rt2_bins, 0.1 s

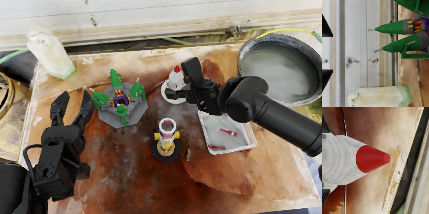R 593 -96 44, 61 36 -71, 51 -86 -1, 80. L 452 206 252, 97 0 -25, 1 100 0, 48. Camera 155 -5 761, 44 -3 -90, -7 -100 0

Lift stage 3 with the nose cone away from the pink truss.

0 124 127 134 128 128 128 65 128 128 128 128 128 128 141
